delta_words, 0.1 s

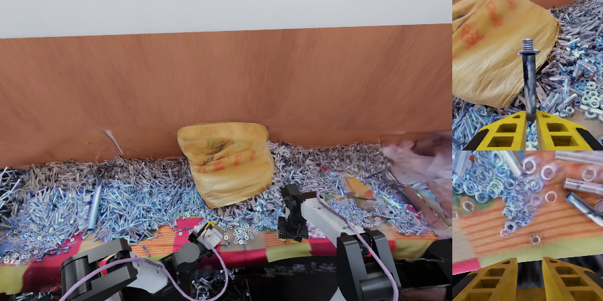R 235 824 327, -4 100 -6, 99 3 -16, 22. L -39 766 345, 47 19 86, 77 38 -51, 7. Camera 1189, 1 73 69, 100 -1 0

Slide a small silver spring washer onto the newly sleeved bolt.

R right 4 down 11 away 1 cw 2 tipright 3 close 1 L right 0 tipaway 0 close 7
